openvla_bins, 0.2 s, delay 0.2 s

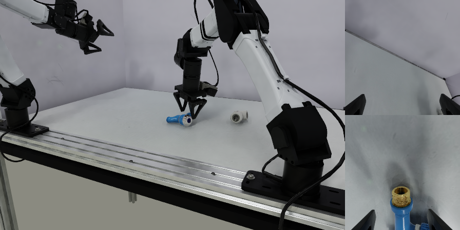R 56 -10 944, -5 88 48, 58 42 -70, 62. L -277 -301 1092, 68 10 73, 67 -50 -55, 94. Camera 294, 0 -96 -29

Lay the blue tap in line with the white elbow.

128 128 128 128 128 128 169 128 128 128 128 128 128 255
